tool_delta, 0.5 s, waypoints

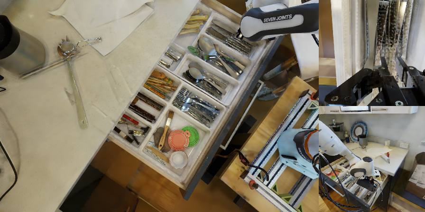R 356 844 463, -4 100 3, -51 0 -86, 21. Camera 749, 1 99 16, 100 -1 0

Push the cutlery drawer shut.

R566551398500512502486
